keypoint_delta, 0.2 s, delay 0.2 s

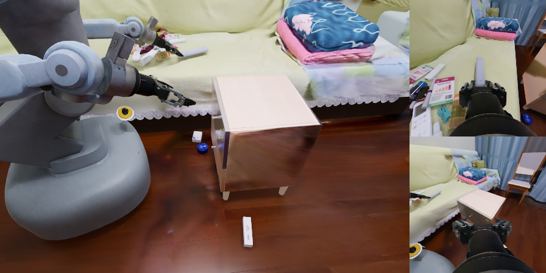R -62 352 549, 61 57 56, 68 0 -74, 103. L -141 518 1240, 67 61 42, 49 6 -87, 40. Camera 543, 0 68 73, 100 1 0

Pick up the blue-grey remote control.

L501474501482494537521499467
